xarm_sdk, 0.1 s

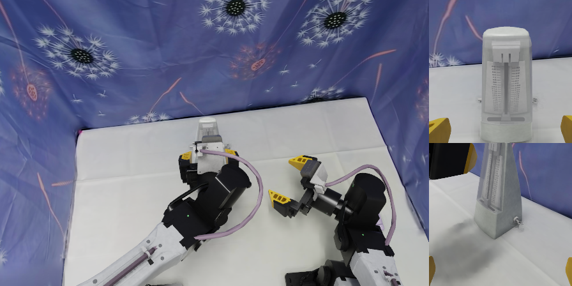R 245 -137 149, 64 74 -23, 76 -66 -2, 93. L 308 43 182, 89 0 -45, -1 -100 0, 80. Camera 39 46 796, 44 -3 -90, -8 -100 -1
right.set_servo_cartesian([245.4, -137.0, 149.5, -175.7, -76.9, 44.9])
right.set_gripper_position(839)
left.set_servo_cartesian([308.2, 42.5, 181.8, -179.9, -63.5, -0.4])
left.set_gripper_position(721)

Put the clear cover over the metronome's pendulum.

finish()
